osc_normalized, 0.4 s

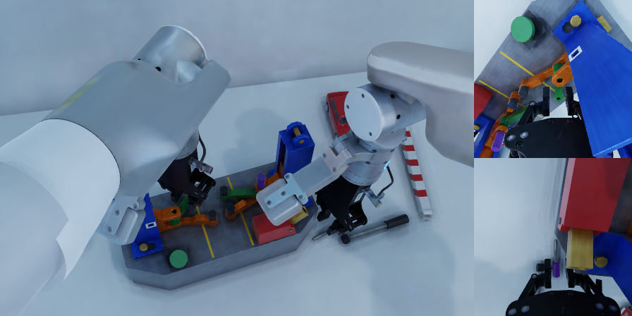R 511 -94 42, -4 13 -99, 93 36 1, 18. L 544 114 103, 0 0 -100, 59 81 0, 20. Camera 193 86 731, 54 -7 -84, -13 -99 0

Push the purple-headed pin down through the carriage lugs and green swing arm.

[-0.009, 0.011, -0.112, 0.000, 0.000, 0.000, 0.49, -0.029, 0.009, 0.316, -0.042, -0.191, 0.003, 0.43]
